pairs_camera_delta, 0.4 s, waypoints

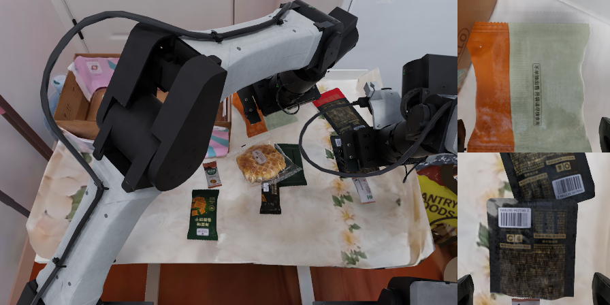R 255 0 606, -5 14 99, 99 -12 7, 86. L 82 -96 654, -18 17 97, 90 -36 23, 98. Camera 570, 0 -52 -86

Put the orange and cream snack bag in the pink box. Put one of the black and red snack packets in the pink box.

R: position x=+1 y=-3 z=-2 rotation rx=+0.4 ry=+0.1 rz=+0.0 grip=-1 | L: position x=+0 y=-3 z=-1 rotation rx=+0.5 ry=-0.5 rz=+0.2 grip=+1
